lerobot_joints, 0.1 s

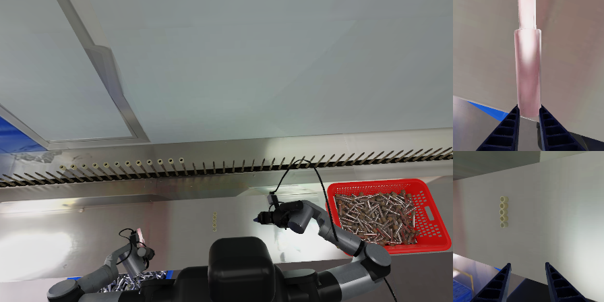R joints -23 -75 32 -128 -79 55 -41, 291 -160 223, 21 48 -85, 1 -87 -49, 41. L joints 3 88 -44 -123 36 48 14, 174 409 85, 16 12 -98, 31 -95 -6, 24. Camera 66 11 1425, 45 -3 -89, -6 -100 0
{"right_j1.pos": -23.1, "right_j2.pos": -75.4, "right_j3.pos": 32.2, "right_j4.pos": -128.0, "right_j5.pos": -78.9, "right_j6.pos": 54.8, "right_j7.pos": -40.7, "right_grip.pos": 40, "left_j1.pos": 2.7, "left_j2.pos": 87.8, "left_j3.pos": -44.2, "left_j4.pos": -122.7, "left_j5.pos": 36.1, "left_j6.pos": 48.3, "left_j7.pos": 13.9, "left_grip.pos": 23}

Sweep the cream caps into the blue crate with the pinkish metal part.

{"right_j1.pos": -23.1, "right_j2.pos": -75.4, "right_j3.pos": 32.2, "right_j4.pos": -128.0, "right_j5.pos": -78.9, "right_j6.pos": 54.8, "right_j7.pos": -40.7, "right_grip.pos": 41, "left_j1.pos": 0.5, "left_j2.pos": 88.7, "left_j3.pos": -43.7, "left_j4.pos": -125.2, "left_j5.pos": 37.7, "left_j6.pos": 48.6, "left_j7.pos": 16.1, "left_grip.pos": 0}
